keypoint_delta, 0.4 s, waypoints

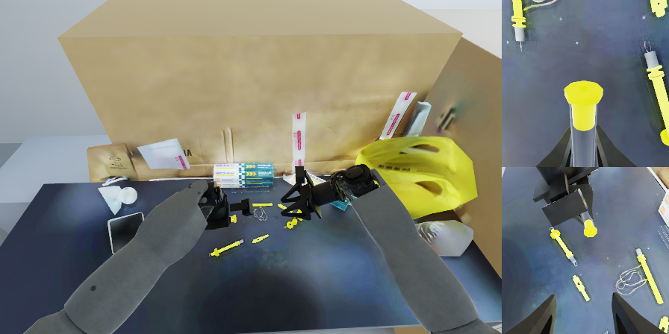R 103 587 409, -84 55 2, 10 13 99, 45. L -84 675 418, 10 96 27, 10 26 -96, 19. Base. Camera 742, 1 72 69, 100 -1 0

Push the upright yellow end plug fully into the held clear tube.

R500500500499499495500500504 L505511533476501463483519428 B500500500
